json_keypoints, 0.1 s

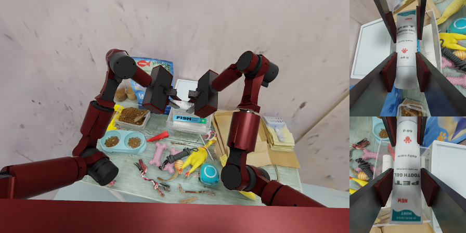R 555 -42 211, 20 47 -86, 98 -13 15, 38. L 561 16 224, 13 -60 -79, -94 17 -29, 25. Base. Head 0 52. Camera 96 3 725, 62 3 -78, 3 -100 -1
{"right": {"points": [531.8, -99.0, 314.0, 526.8, -38.2, 206.6, 583.7, -45.9, 215.3]}, "left": {"points": [545.4, 88.3, 318.1, 540.3, 19.7, 217.2, 582.6, 11.9, 230.4]}, "base": [0.0, 0.0, 0.000], "head": [0.000, 0.906]}

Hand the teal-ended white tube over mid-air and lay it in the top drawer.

{"right": {"points": [531.8, -99.0, 314.0, 530.5, -38.7, 207.2, 580.1, -45.4, 214.8]}, "left": {"points": [545.3, 88.3, 318.0, 530.4, 21.5, 214.1, 592.6, 10.1, 233.6]}, "head": [0.000, 0.905]}
